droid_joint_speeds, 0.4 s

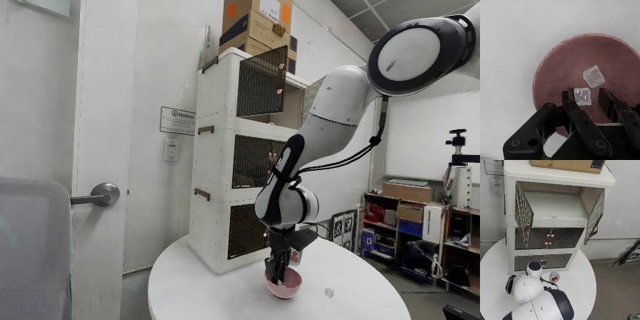R joints 29 51 -20 -109 35 151 -28, 573 80 37, -3 0 -100, -23 97 1, 38. Camera 148 564 442, 82 -57 -2, -57 -82 7

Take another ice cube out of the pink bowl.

[0.01, -0.03, 0.00, -0.07, 0.01, 0.05, -0.02, 1.00]
